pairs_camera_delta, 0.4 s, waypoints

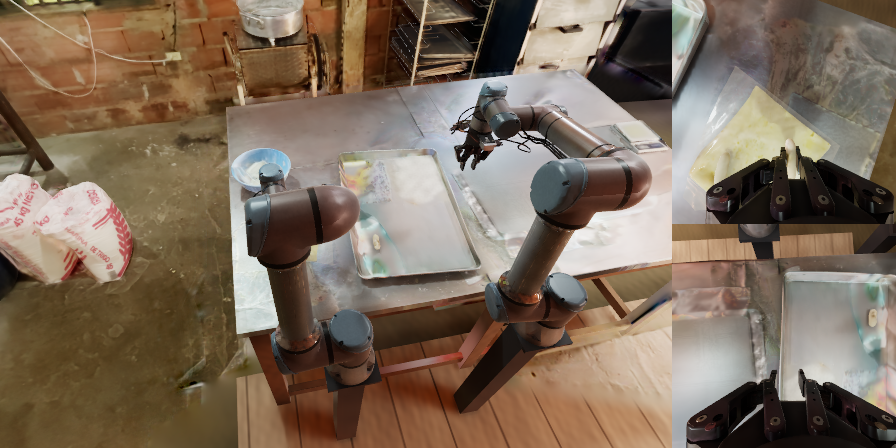R 482 -212 1398, -1 65 76, -99 8 -8, 36. L -199 43 1407, 0 65 76, -86 39 -33, 16. Camera 1167, 0 -64 -76

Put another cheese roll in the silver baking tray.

R: rotation rx=+0.1 ry=+0.1 rz=+0.0 grip=+1 | L: position x=-1 y=-5 z=-5 rotation rx=+0.3 ry=-0.1 rz=+0.0 grip=-16
